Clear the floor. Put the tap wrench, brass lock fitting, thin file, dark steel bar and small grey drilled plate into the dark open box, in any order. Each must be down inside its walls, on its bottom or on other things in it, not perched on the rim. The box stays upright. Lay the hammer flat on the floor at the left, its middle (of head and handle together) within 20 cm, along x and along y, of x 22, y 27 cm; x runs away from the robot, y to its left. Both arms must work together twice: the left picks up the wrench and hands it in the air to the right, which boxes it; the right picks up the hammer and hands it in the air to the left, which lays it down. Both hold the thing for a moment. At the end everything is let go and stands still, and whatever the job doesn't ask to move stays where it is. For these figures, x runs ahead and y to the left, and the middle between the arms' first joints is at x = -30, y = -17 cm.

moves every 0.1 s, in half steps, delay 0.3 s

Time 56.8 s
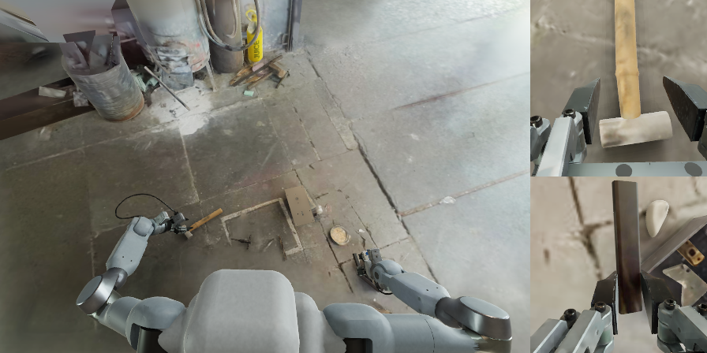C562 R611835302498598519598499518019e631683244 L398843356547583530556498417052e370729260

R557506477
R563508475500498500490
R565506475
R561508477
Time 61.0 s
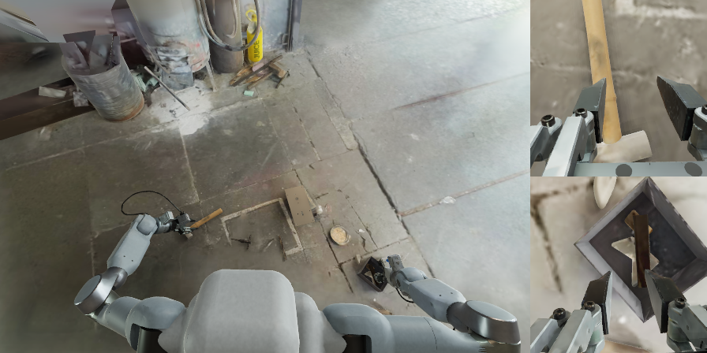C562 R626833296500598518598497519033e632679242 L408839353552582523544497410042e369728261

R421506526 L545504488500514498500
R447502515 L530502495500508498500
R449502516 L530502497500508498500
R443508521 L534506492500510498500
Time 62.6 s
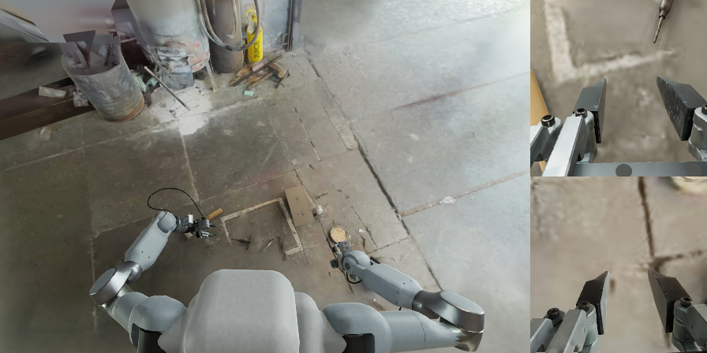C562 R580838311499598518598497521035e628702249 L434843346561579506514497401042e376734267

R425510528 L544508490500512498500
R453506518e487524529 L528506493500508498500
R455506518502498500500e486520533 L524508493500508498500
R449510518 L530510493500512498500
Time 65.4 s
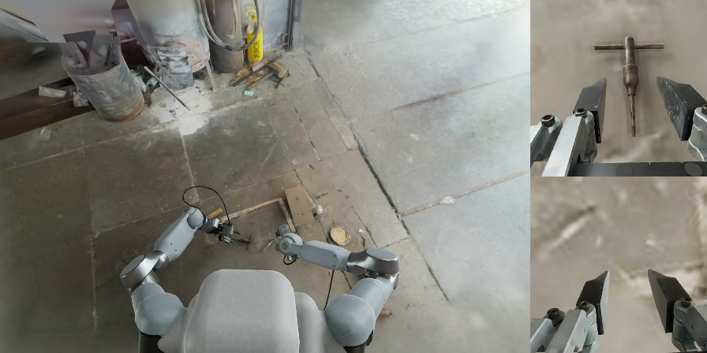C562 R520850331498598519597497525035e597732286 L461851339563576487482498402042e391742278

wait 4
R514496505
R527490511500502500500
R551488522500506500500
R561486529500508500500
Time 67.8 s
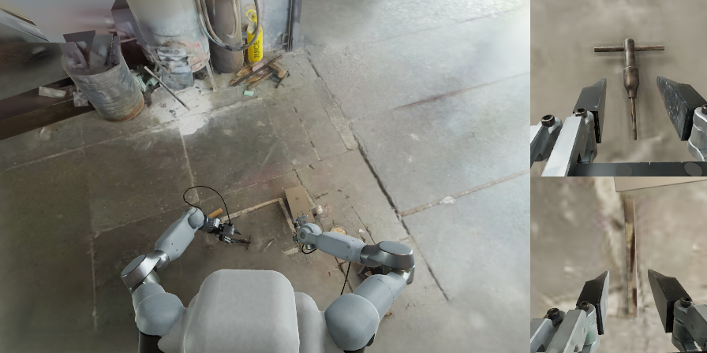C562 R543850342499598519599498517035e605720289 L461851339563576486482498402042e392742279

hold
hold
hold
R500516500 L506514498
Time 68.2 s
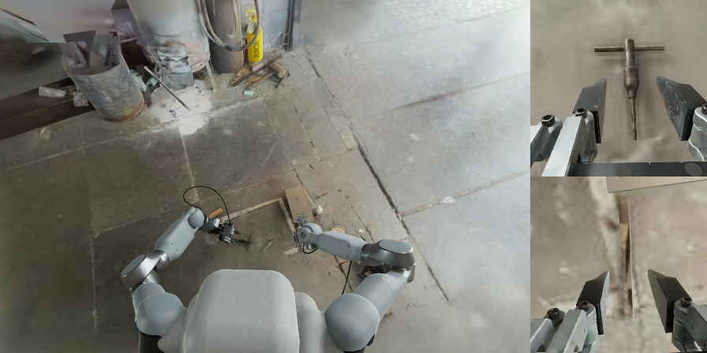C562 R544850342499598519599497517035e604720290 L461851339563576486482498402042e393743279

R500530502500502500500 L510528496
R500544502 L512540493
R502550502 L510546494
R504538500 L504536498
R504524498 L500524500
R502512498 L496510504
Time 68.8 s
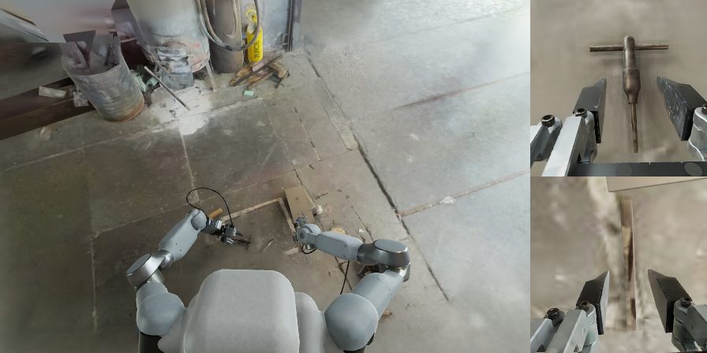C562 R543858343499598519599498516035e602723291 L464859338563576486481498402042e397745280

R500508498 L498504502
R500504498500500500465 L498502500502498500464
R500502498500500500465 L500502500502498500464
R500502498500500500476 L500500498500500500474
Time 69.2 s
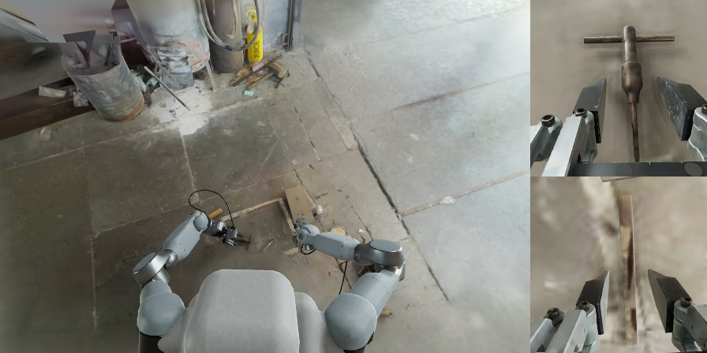C562 R543860343500598519599497516035e600724291 L464861338563576486482497402042e399746281

R500502498500500500491 L498500500500500500490
R500502498500500500491 L498500502500500500490
R500502498500500500490 L498500502500500500490
R501476486 L500474502
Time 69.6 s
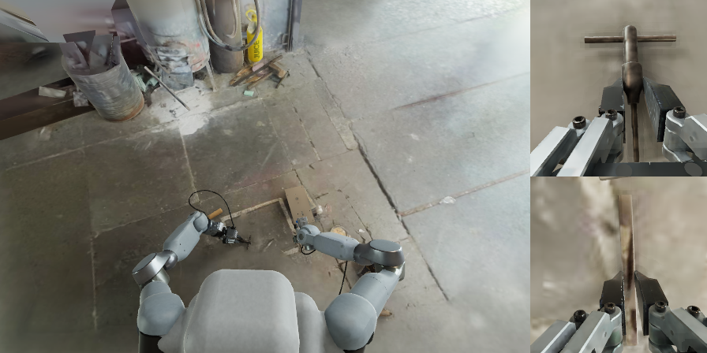C562 R544860343500598519599497516010e600724291 L464861338563576487482498402016e399746281

R503450474 L500450500
R504434464 L504434502
R500434464 L510432502
R497458478 L510458500
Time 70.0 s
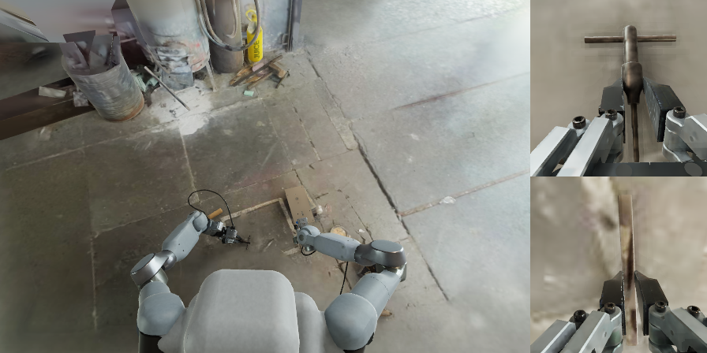C562 R545857340500598518599497516010e603723289 L463857338562577487482497402016e396745280

R494482496 L508482500
R496494504 L504496496
R500496506 L502498498
R500496506
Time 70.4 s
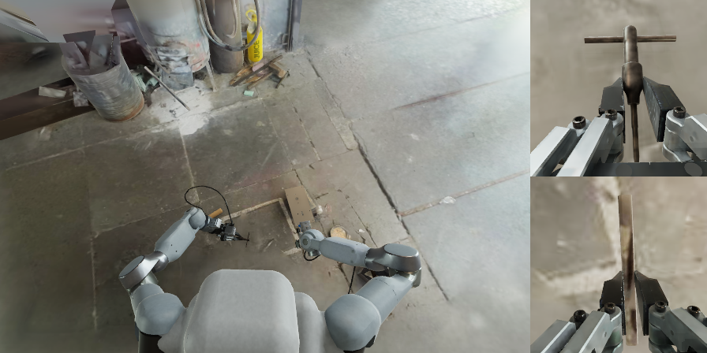C562 R545849334500598518599497516010e608718286 L464849339563577487482498402016e391742277

R500496504
R500496504
hold
hold
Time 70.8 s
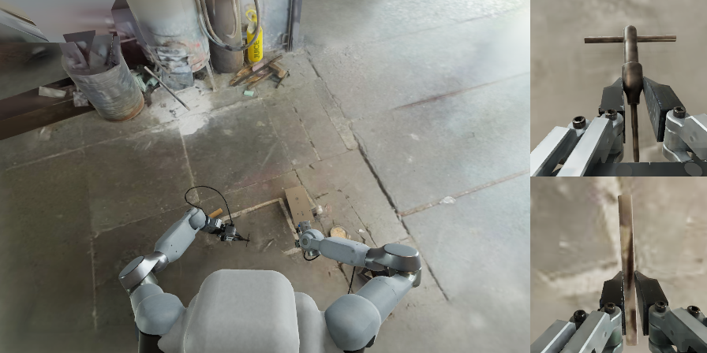C562 R545849335500598519599497516010e608718286 L464849338563576487482498402016e390742277

hold
hold
R512492495500494500490
R524482491500488500491
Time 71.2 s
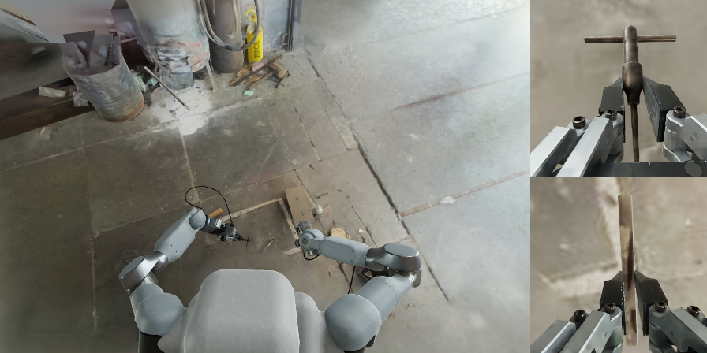C562 R545848335500598519599497516010e609717286 L464849338563576487482498402016e390742277

R541470482500478500491
R549462476500472500491
R543468480500478500491
R539466480498478500490 L508494498
R543462476498472500490e533440480 L514490497
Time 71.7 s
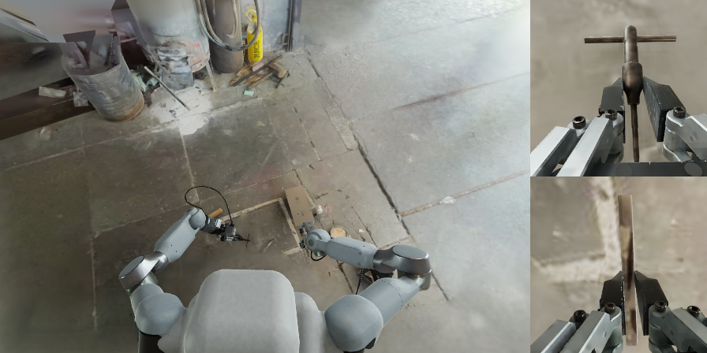C562 R553842332497598519595497531010e615709282 L464849338563576487482498402016e390742277

R547464480500476500491e529440483 L516488497
R549468478500476500490 L522484497
R553468474500472500490 L530478497
R549476478500478500490 L530478499
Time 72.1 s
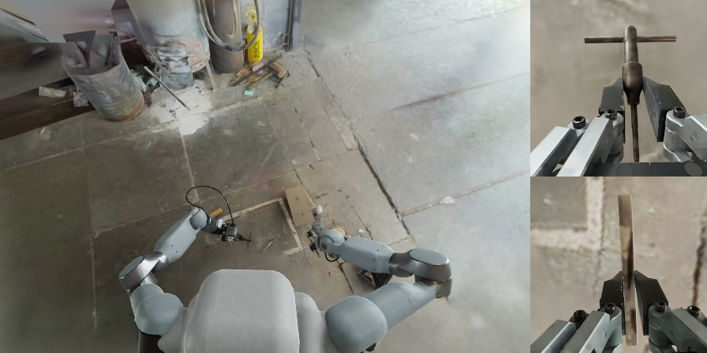C562 R562835329493598518588498548010e622699276 L467847338563576486482498402016e390742277

R551490476498478500490 L536474498
R559498473498472500490 L542468496
R561502475500478498490 L540470496
R563506475500478498490 L542470494
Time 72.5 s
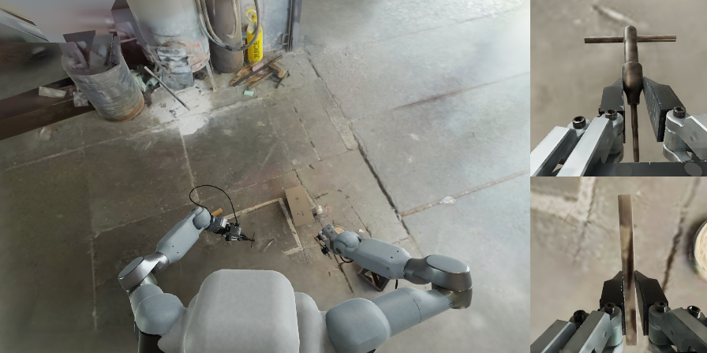C562 R569831325489598517579498562010e626692271 L472843337563577486482497402016e390742277

R563508473498472500491e507476484 L548468494
R565510475498478498491e505480486 L548470494
R567508477500478498491 L552476494
R567508473500474498490 L556480493
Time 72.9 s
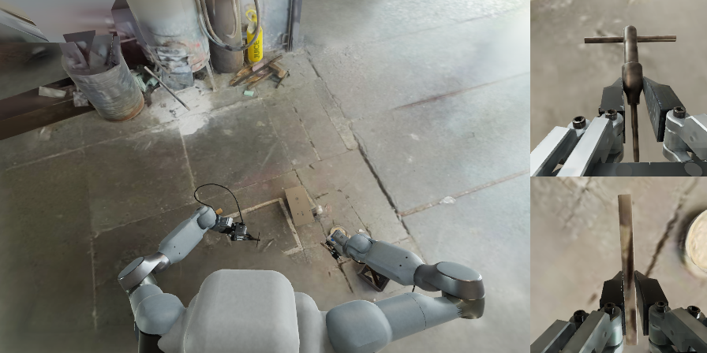C562 R582831319486598514564498577010e628687265 L481837336563576487482497402016e391742277

R567510473498480498491 L554482495502500500490
R563510473498478498490 L556486495
R569510473500472498490 L558490493
R565508475500478498491 L556492493
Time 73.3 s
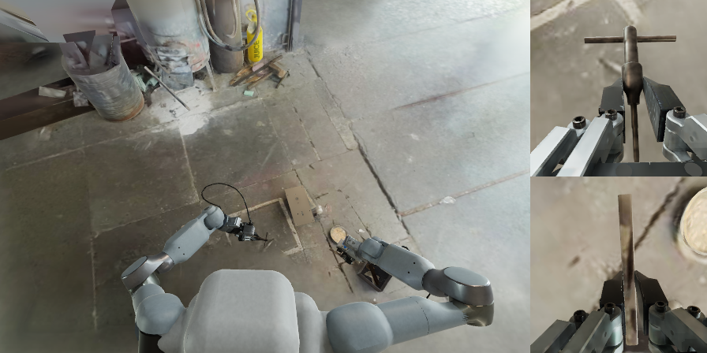C562 R594833315484598512549498587010e630684261 L491833335563577487483498402016e394744278

R567508473498478498490 L556494493
R569508473498474500490 L558498495
R567510475500478498490 L556498493
R571510473500478496490e501504484 L556500493
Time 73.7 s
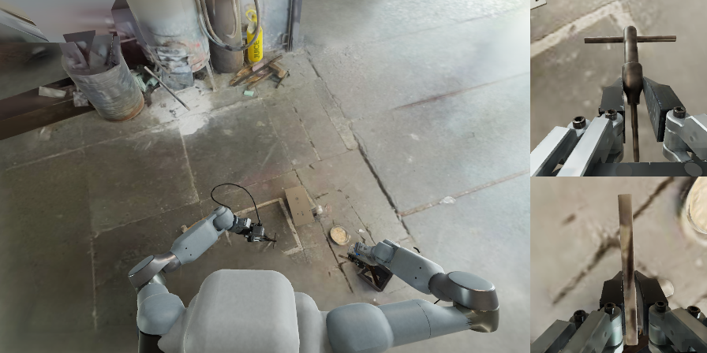C562 R603834311482598509534497594010e630683259 L500832334563577487483498401016e398746279

R571510469498474498490e501506486 L558502495
R565508473498480498490 L554500493
R563508475498486498490 L556500495500498500490
R563508473500486498490 L564504495
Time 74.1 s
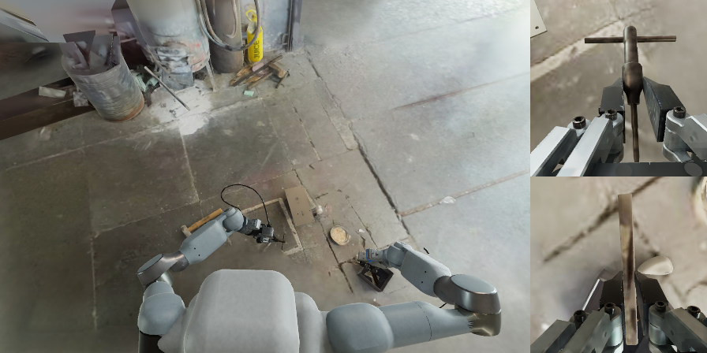C562 R616835305481598506515497599010e630683257 L512832332563576487483498402016e404749281

R551508476498492498490 L552500494
R543510478 L552500494
R545510478 L558504497
R539510480 L554500493
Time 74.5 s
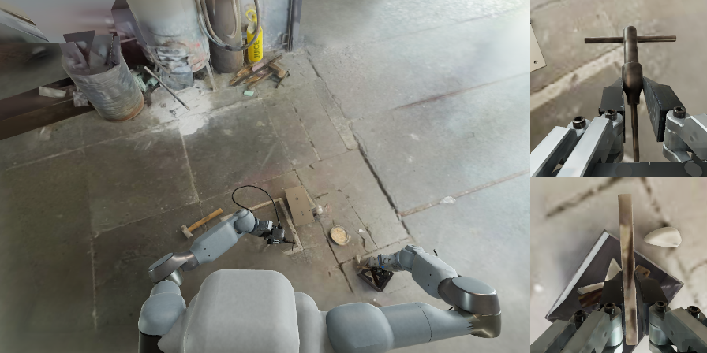C562 R627836301481598504506497600010e630684256 L525831331563576488483498401016e413751283

R527518485 L550502494
R518526491 L556506497
R514520489 L554500493
R512526489 L552500496
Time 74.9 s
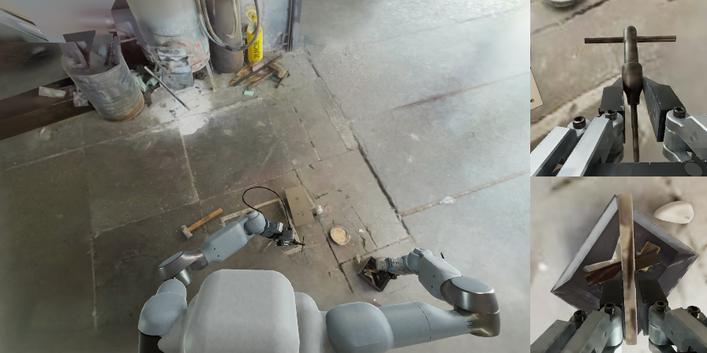C562 R633839299481598504507497600010e630685258 L535832330563576488484498401016e421753284

R506536494 L556506497
R502530492 L552502494
R506528490e494522508 L548502494e531494519
R506530494 L544506500e531490523
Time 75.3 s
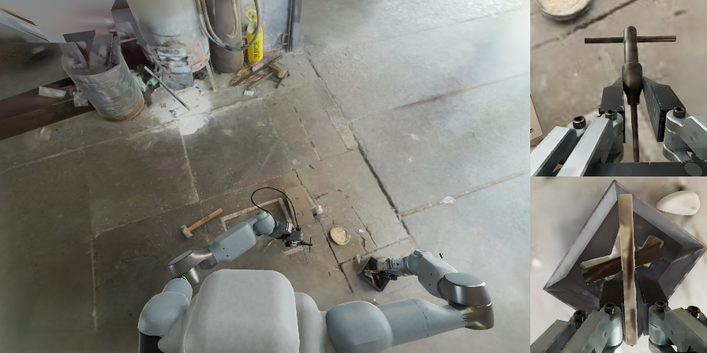C562 R634844299481598504506497600010e629689261 L548831328564576487483498401016e428753286

R500530498 L546502496
R502526498 L536502496
R504524496 L526506499
R504522496 L526502499
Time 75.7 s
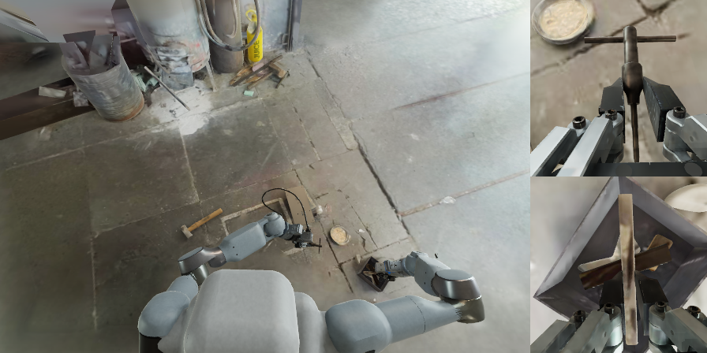C562 R634849298481598504506497600011e628693264 L556831327564576488483498401016e436753288

R502518494 L522502499e511490516
R502512496 L514502501e503488518
R502510496 L508504502
R502512496 L512502501
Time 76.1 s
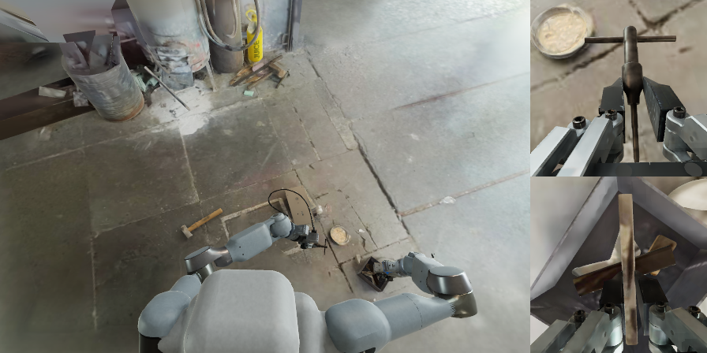C562 R634852298481598504507497600011e626696266 L561831326564576487484497401016e440752290

R502512496 L516500499
R502510496 L514500499
R502508496 L506502500e499490514
R500508496 Le495490516
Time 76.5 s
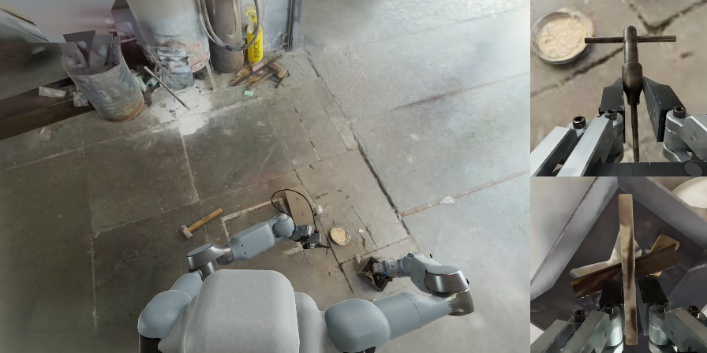C562 R634854298481598504507497600011e626698267 L563831326563576487483498401016e441751292

R500506496500498500514 L496504504
R500504496500498500509 L496504504
R502502496498498498507 L498502504
R502502496 L498502504
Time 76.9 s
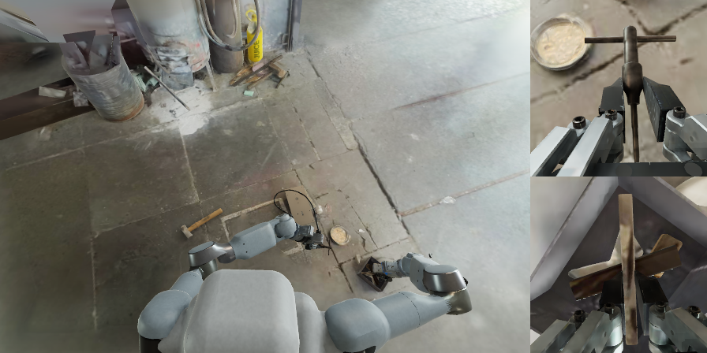C562 R634855299481598504506497600011e625698268 L565831326564576487483498401016e442750293

R500502496
hold
hold
hold
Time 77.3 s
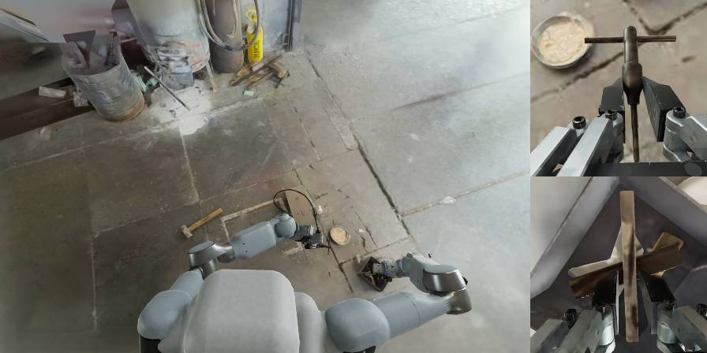C562 R635855298482598503505498600019e626697267 L564832326563577488483498401016e442749294

hold
R500484500
R500468500
R494436506502502502500
R486414509
R461408526502504506500
R434412543504504510500
R415420556507504514500
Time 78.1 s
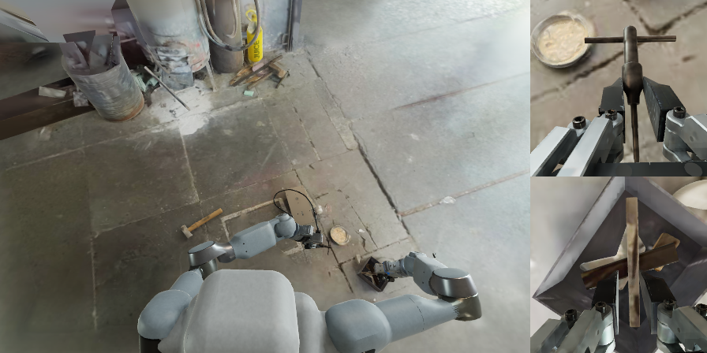C562 R635844297482598502506499600019e628691262 L564832326563577488483498401016e442749294

R411424556505504514500
R418440550503504512500
R430454545504504510500
R440462537502502508500
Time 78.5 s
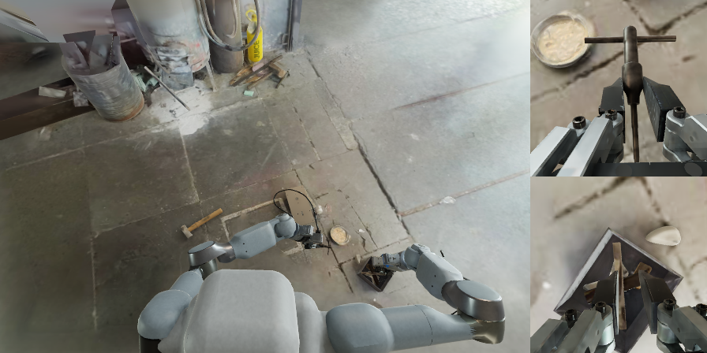C562 R619827306475597504509499600019e631682253 L564832326563577488483498401016e442749294

R463476524
R457484528504502504522
R445490531502504506522e498512504
R428488539502502510516
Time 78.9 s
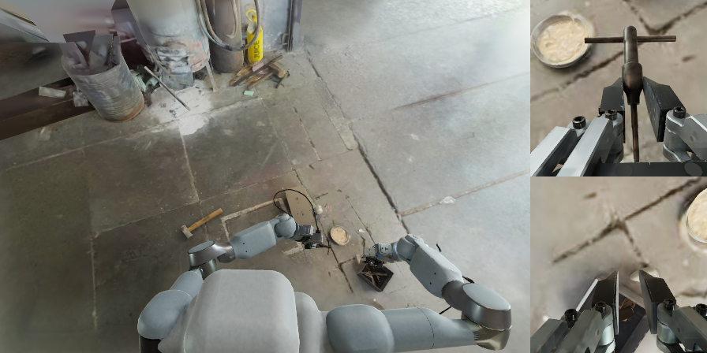C562 R609821312471595505511498599022e631681251 L564832326563577488483498401016e442749294

R453494526500502506505
R455498522500502504500
R445500529500502506500
R428498535502502508500
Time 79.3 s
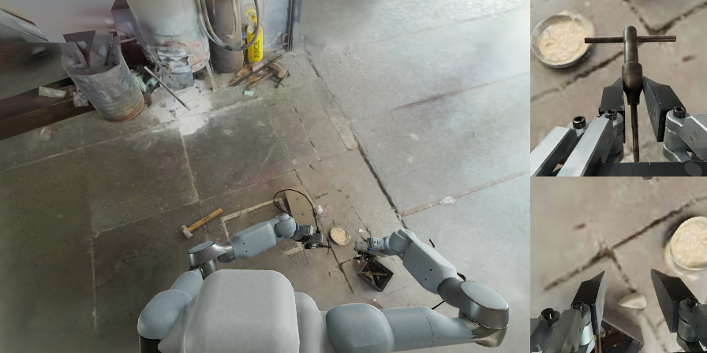C562 R599820317467594507513498599040e631683254 L564832326563577488483498401016e442749294

R453498524
R459502516500500506500
R459506516500502506500
R459506518
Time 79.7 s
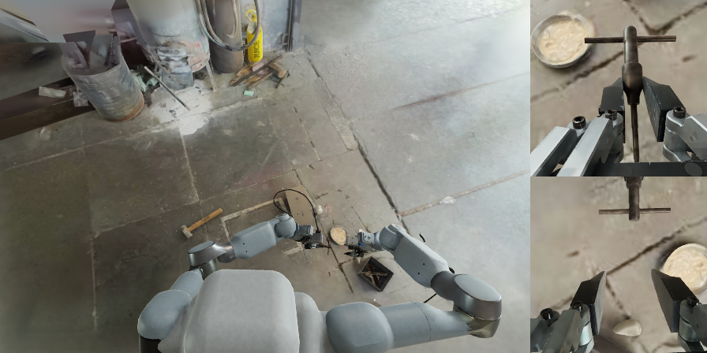C562 R589820322464593508515498599040e630685257 L564832326563577488483498401016e442749294

R469504511502502502500
R470502509e498514502
R478502507500500504500
R480502505
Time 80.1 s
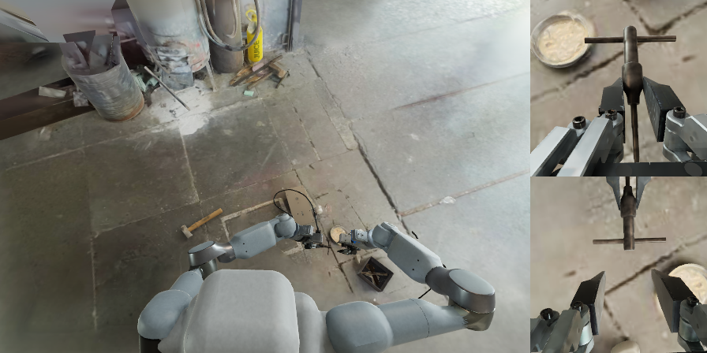C562 R581821325462592509516497599040e629687261 L564832326563577488483498401016e442749294

R486504505
R488504505500502502500
R484502505
R486502505
